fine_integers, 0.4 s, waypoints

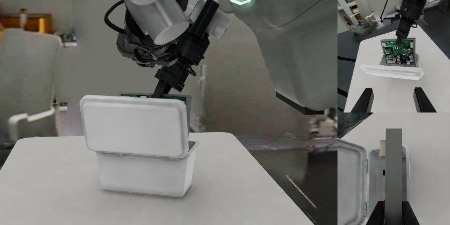R 165 -399 224, 48 14 -86, -35 -88 -33, 23. L 214 -115 360, -7 -93 -36, -97 15 -20, 55. Camera 289 1011 492, -10 -97 -21, -99 10 0
16534,-39937,22410,-27423,6227,-6631,2299,21367,-11484,35986,12554,-16988,10983,5495

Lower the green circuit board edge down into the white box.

16767,-39832,17003,-27329,6222,-6688,0,21368,-11486,35986,12558,-16985,10980,5604
